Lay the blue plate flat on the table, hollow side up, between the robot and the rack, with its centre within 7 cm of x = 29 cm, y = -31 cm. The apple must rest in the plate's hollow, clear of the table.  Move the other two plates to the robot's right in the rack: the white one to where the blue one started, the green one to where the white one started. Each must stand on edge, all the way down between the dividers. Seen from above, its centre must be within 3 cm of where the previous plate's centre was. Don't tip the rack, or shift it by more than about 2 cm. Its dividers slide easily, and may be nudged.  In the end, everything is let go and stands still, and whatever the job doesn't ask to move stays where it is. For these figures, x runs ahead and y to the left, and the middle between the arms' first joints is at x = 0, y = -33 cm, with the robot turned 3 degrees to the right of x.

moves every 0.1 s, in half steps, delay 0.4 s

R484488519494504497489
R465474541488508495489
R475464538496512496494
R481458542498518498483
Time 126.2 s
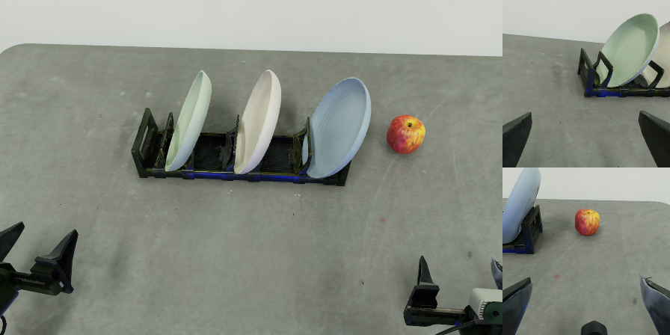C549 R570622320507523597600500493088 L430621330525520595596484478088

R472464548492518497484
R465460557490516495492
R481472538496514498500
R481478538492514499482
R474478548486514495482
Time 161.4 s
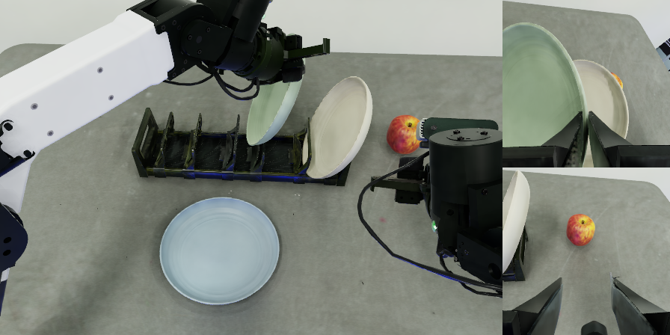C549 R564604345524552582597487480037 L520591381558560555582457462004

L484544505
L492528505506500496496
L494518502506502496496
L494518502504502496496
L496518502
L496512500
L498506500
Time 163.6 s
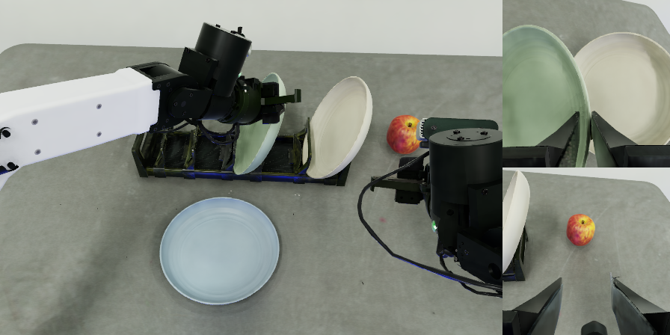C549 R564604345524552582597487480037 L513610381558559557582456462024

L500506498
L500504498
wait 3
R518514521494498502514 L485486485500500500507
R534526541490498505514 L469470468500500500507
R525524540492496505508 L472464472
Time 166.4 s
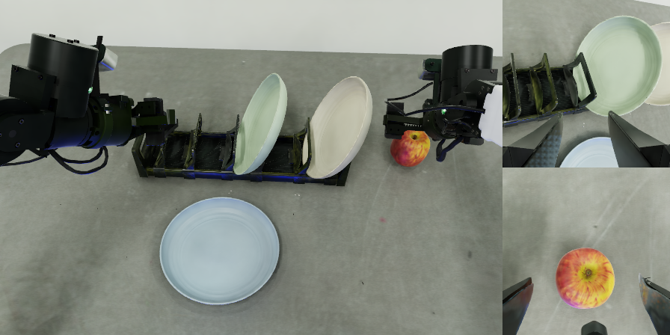C549 R578630389507579561599500489086 L468602363546562564589466470037

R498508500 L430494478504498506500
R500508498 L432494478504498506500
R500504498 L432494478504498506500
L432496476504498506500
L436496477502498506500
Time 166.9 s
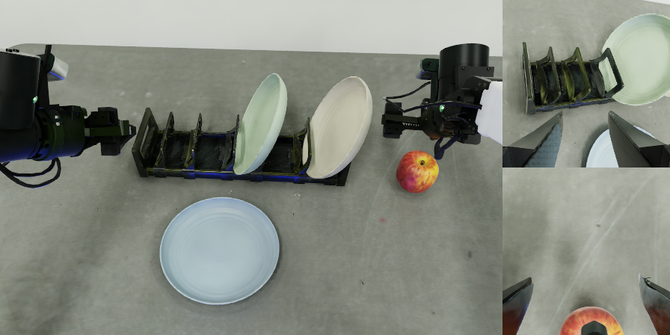C549 R578630389506579560599500490086 L452602358540562567592470474037

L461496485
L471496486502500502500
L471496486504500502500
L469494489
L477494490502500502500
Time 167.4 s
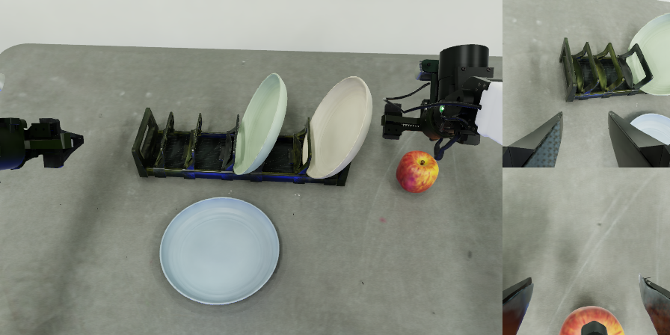C549 R578631389506580560600500490086 L436601354534563570594474477037

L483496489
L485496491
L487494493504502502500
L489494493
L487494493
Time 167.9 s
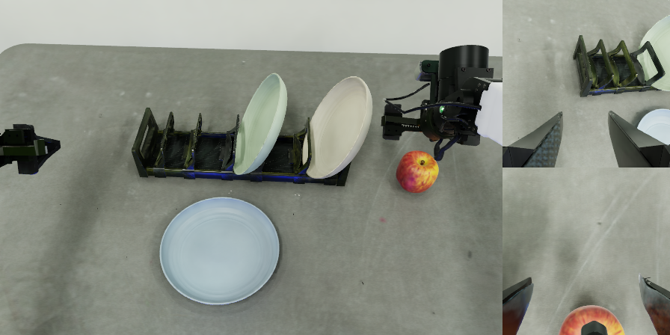C549 R578631389506580560600500490086 L429602352532563571595476478037

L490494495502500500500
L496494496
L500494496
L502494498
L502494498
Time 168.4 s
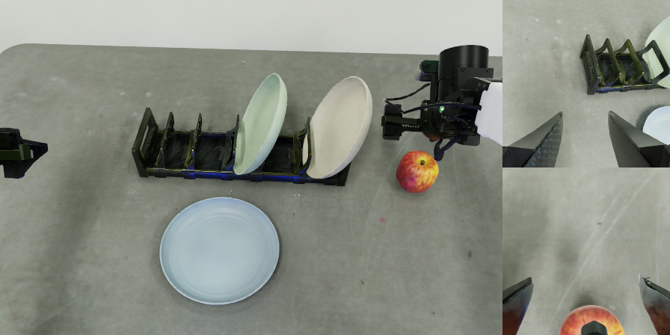C549 R578631389506580560600500490087 L425602351531563571595477479037

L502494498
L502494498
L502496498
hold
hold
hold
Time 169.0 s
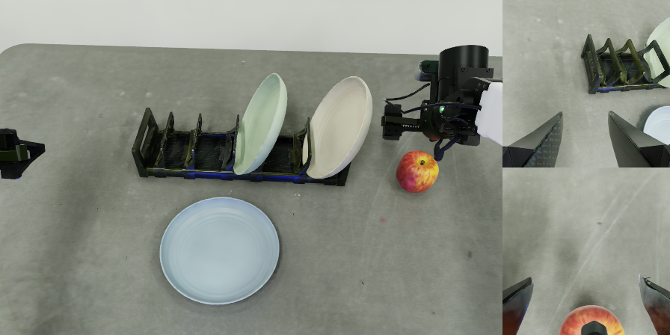C549 R578631389506580560600500490087 L425601351532562572595477478037

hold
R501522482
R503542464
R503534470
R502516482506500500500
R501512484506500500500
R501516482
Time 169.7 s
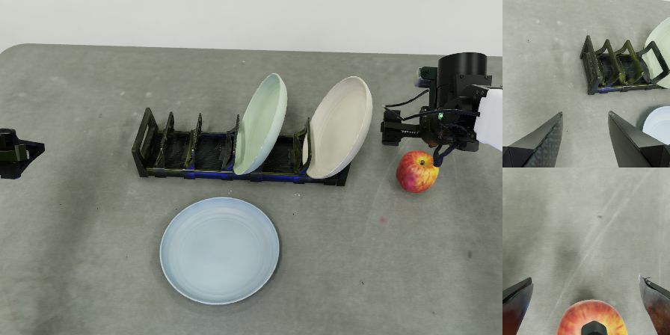C549 R578637385506581558600500490087 L425601351532562572595477478037

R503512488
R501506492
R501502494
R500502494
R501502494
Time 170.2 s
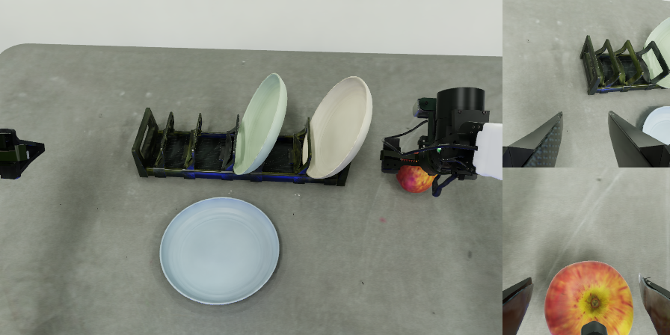C549 R578643379506581558599500490087 L425601350532562572595477478037

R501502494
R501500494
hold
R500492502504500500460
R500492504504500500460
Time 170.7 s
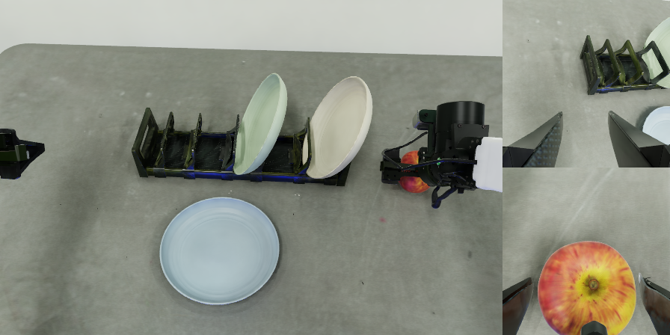C549 R579646376506581559599500490087 L425601350532562572595477478037

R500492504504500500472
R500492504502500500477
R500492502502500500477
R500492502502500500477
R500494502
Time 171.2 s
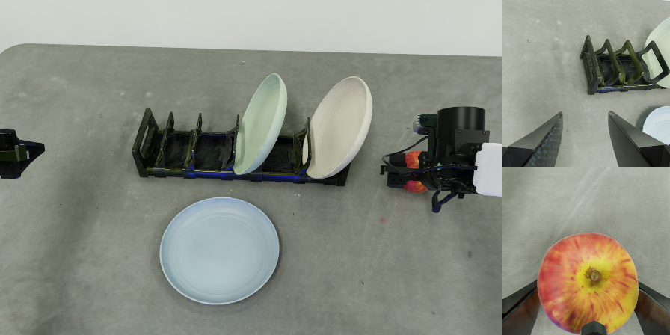C549 R579647376506580559599500490068 L425601350532562572595477478037

hold
hold
hold
R498468500
R496436498
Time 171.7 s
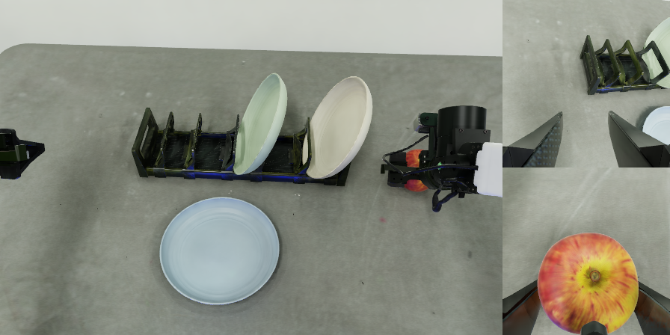C549 R579646376506580560599500490067 L425601350532562572595477478037

R470422478500492500490
R444430456498486500490
R433466447496484500490
R433496447496482500490
R437510447494484500490
R436506453496484500490
R436502455500484500490
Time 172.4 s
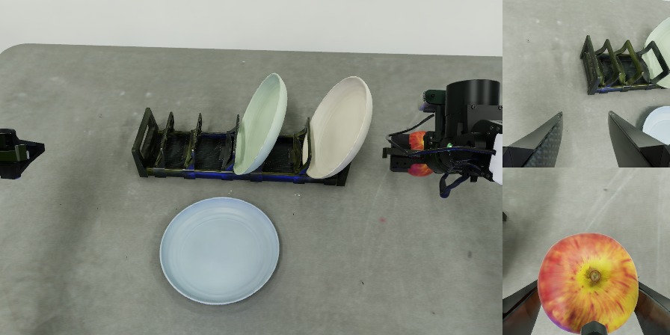C549 R571629371502578562600500497067 L425601350532562572595477478037

R438504455500486498490
R437502461500486498490
R435502465500486500490
R435504465500488500490
R433504467500488500490
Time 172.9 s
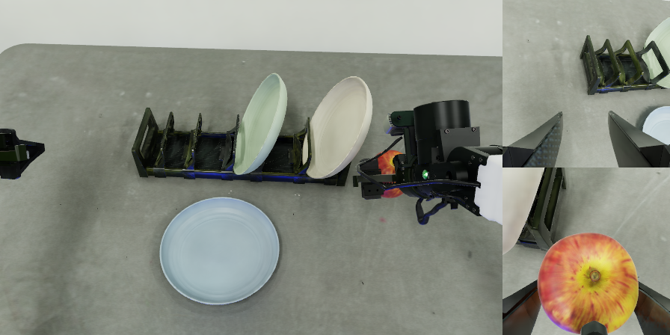C549 R555631359493580560599500512067 L425601350532562572595477478037

R431502472500490500490
R432500474500490500490
R432502474500490500490
R432504476500490500490
R432504476500490500490
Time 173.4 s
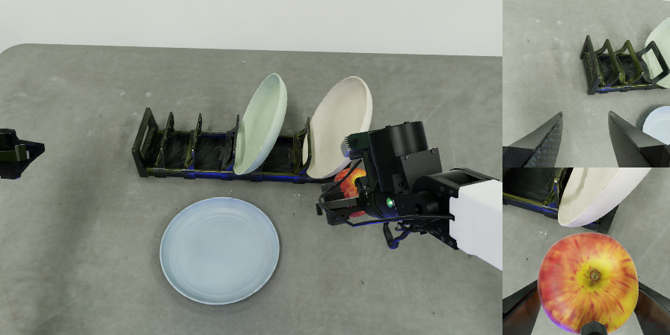C549 R538631351485580559597500524067 L425601350532562572595477478037

R430504482500492500490
R429500486502492500490
R429500488502492500490
R429500488500490500490
R429500488500492500490
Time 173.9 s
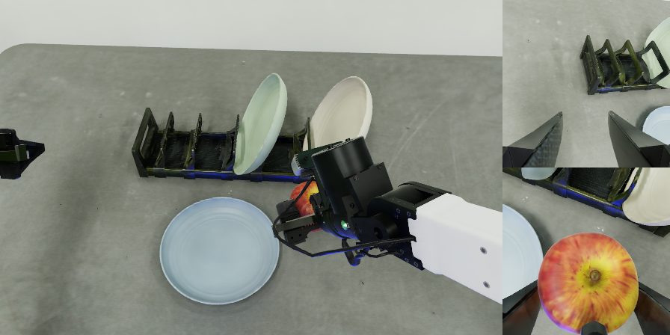C549 R521631344478580556594500535067 L425601350532562572595477478037

R429502486500492498490
R430512484500492498490
R435520485500492498490
R439520489500492500490
R459510495
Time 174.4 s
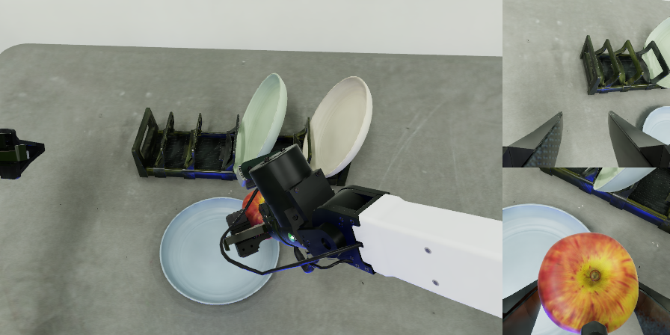C549 R500631340472579554589500546067 L425601350532562572595477478037

R478520498
R488530501502500500490
R492536499
R494530499
R492522501
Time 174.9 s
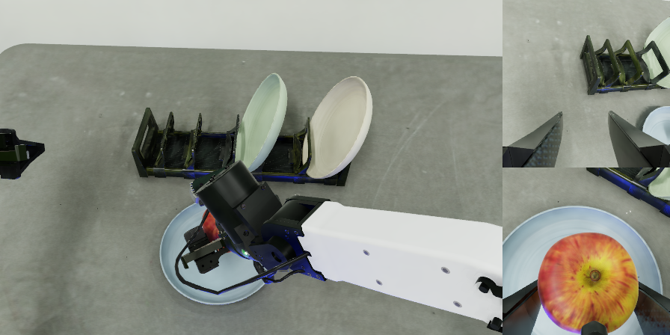C549 R490635338469580552586501550067 L425601350532562572595477478037

R494518500
R496518500
R498520498
R498520498
R496518498
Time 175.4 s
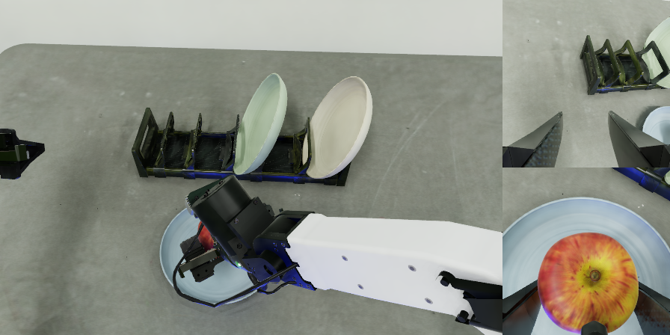C549 R488641338469580552586501551067 L425601350532562572595477478037

R498510500
R500506500
R502504500
R502504500
R502506500
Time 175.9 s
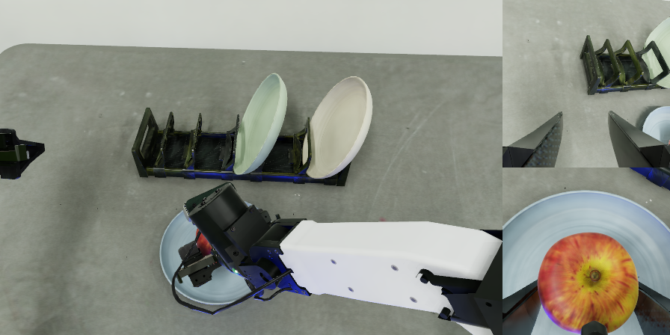C549 R487644338469580552586500551067 L425601350532562572595477478037

R502504500
R502504500
hold
hold
hold
hold
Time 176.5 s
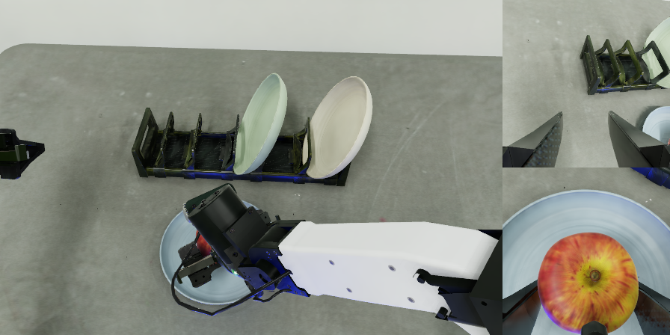C549 R487645338469579552586500551067 L425601350532562572595477478037

hold
R500500500500498500521
R500500500500498500521
R500500500500498500515
hold
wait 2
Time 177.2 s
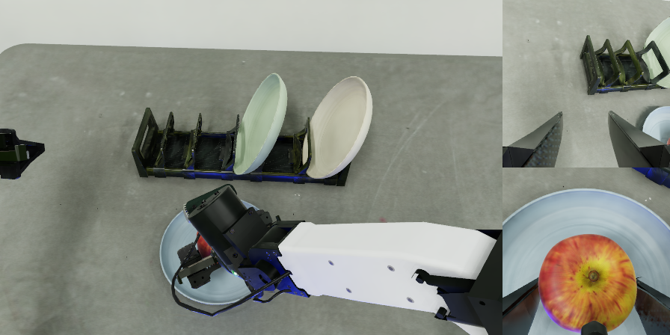C549 R487645338469579552586500551085 L425601350532562572595477478037

hold
R507470487
R516440473
R523410458
R528402452
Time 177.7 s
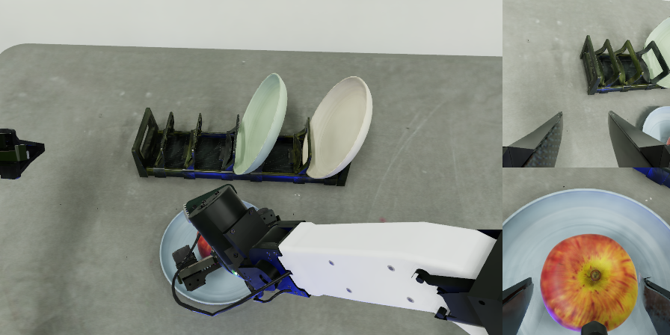C549 R487645338469579552586500551086 L425601350532562572595477478037

R522438470
R513482487
R507508493498502494500
R504504498
hold
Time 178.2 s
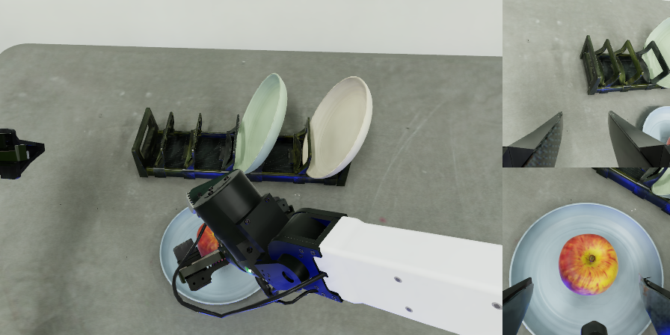C549 R491626330467578553585501552086 L425601350532562572595477478037

hold
hold
hold
hold
hold
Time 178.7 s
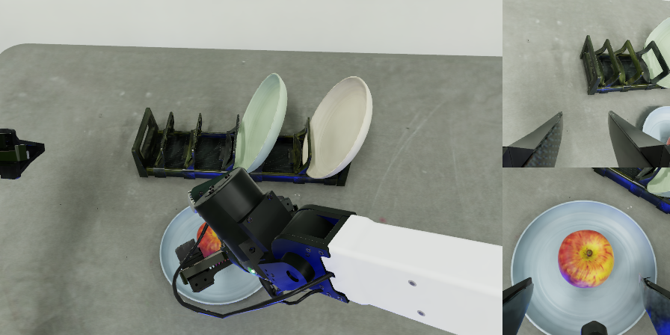C549 R492627330469579552586500552086 L425601350532562572595477478037

hold
hold
hold
hold
hold
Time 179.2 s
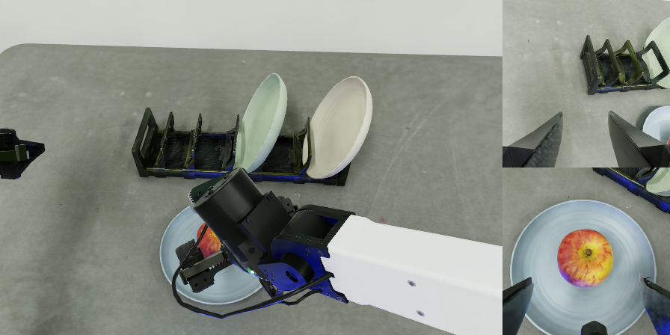C549 R492627330469580552586499551086 L425601350532562572595477478037

hold
hold
hold
hold
hold
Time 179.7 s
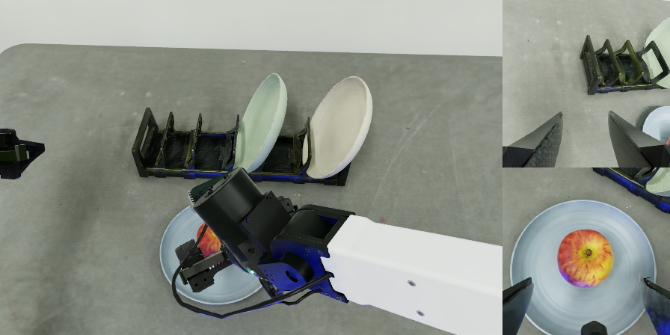C549 R492627330469580552586499551086 L425601350532562572595477478037

done
